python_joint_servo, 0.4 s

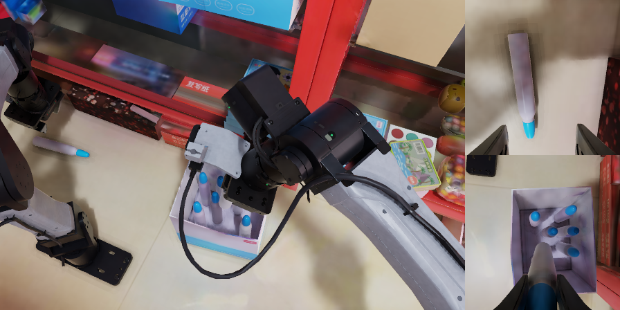R joints 63 102 117 -81 -10 -32, 149 46 277, 2 45 -89, 99 11 8, 20. L joints 40 82 63 -61 -5 -53, 203 507 115, 8 18 -98, 100 5 8, 48. Camera -78 -51 811, 45 19 -87, 39 -92 0
right.servo_j([1.105, 1.775, 2.044, -1.409, -0.182, -0.553])
right.gripper.move(0.020)
left.servo_j([0.698, 1.436, 1.102, -1.069, -0.087, -0.923])
left.gripper.move(0.048)

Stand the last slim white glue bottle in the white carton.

right.servo_j([1.105, 1.768, 2.033, -1.408, -0.195, -0.530])
right.gripper.move(0.000)
left.servo_j([0.697, 1.492, 0.989, -0.952, -0.189, -0.973])
